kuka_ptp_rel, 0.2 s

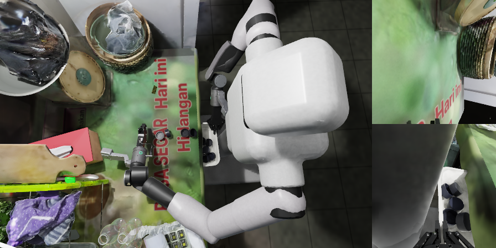R joints -27 50 -43 -99 -15 -25 22, 79 -36 -45, 4 87 -49, 98 6 19, 3. L joints -35 22 51 -69 -114 57 13, 415 -64 56, -3 -85 -53, -3 -53 85, 0. Camera 234 142 1041, -1 -21 -98, -100 5 0

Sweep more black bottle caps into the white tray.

R: GRIP(0.0)
L: PTP_REL {A1 -1.32, A2 0.46, A3 4.65, A4 2.24, A5 1.48, A6 -2.35, A7 -5.43}
